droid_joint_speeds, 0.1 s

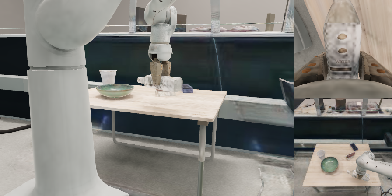R joints -32 37 61 102 -33 61 -28, 415 -179 117, 1 1 -100, 94 -33 0, 64. Camera -550 -470 268, 92 34 -21, 34 -94 0

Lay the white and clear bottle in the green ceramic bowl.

[0.23, 0.03, 0.07, -0.12, 0.02, 0.08, -0.02, 0.85]
